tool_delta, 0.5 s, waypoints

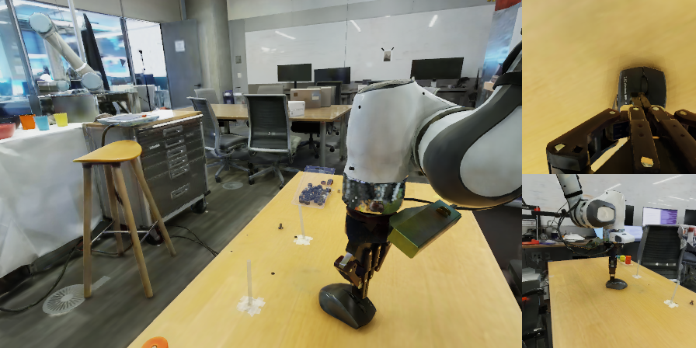R 158 364 408, -2 100 1, -79 -1 -61, 0. Camera 414, -1 33 94, 100 4 0

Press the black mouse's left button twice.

R494504447497495500540
